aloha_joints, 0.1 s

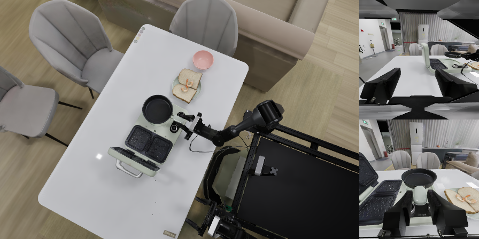R joints 51 107 -56 68 -57 -41, 418 -69 167, 98 -5 -21, -5 -100 1, 31. L joints 0 -1 3 5 4 -4, 184 286 193, 100 -3 -3, -3 -100 -4, 83. Camera 301 187 1202, 12 -24 -96, -90 -44 0
[-0.005, -0.023, 0.056, 0.083, 0.070, -0.070, 1.00, 0.886, 1.861, -0.976, 1.183, -0.986, -0.707, 0.37]

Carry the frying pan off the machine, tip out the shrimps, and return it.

[-0.005, -0.023, 0.056, 0.083, 0.070, -0.070, 1.00, 0.885, 1.880, -0.968, 1.169, -0.996, -0.680, 0.00]
